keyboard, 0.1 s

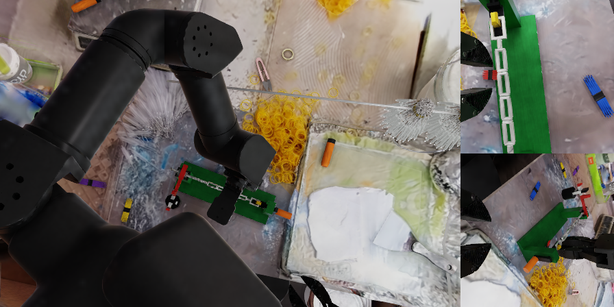R 163 1118 -136, -48 57 66, 81 0 59, 29. L 31 1163 118, 0 100 -3, -87 1 49, 29. Camera 1229, 0 99 16, 100 0 0

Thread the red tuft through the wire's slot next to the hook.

L> w1
